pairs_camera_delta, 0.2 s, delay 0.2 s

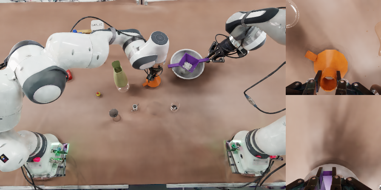R 377 -207 1099, -50 37 78, 18 93 -32, 19. L 64 -107 1072, -2 34 94, 51 -81 30, 29. Camera 1055, -1 -33 -94

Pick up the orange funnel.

R: position x=+0 y=+0 z=+0 rotation rx=+0.0 ry=+0.0 rz=+0.1 grip=-19 | L: position x=+10 y=+1 z=+21 rotation rx=+0.2 ry=+0.5 rz=-2.2 grip=-29
